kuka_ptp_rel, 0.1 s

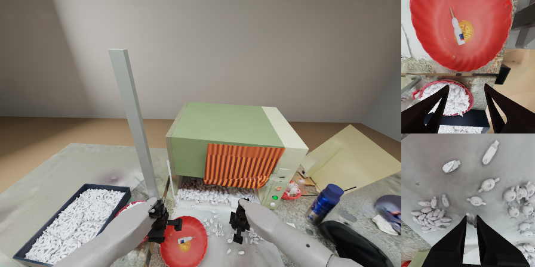R joints -31 -30 59 73 58 34 67, 551 -154 38, 0 0 -100, 32 95 0, 19. L joints 17 45 -42 -101 -41 36 83, 471 242 152, 0 0 -100, -100 0 0, 70. Torso joints -158. Base. Camera 152 60 912, 85 1 -53, 2 -100 2

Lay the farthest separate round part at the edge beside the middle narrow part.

R: PTP_REL {A1 1.38, A2 -1.01, A3 -0.95, A4 2.84, A5 -0.76, A6 -2.76, A7 1.14}
R: GRIP(7.8)
L: GRIP(70.2)
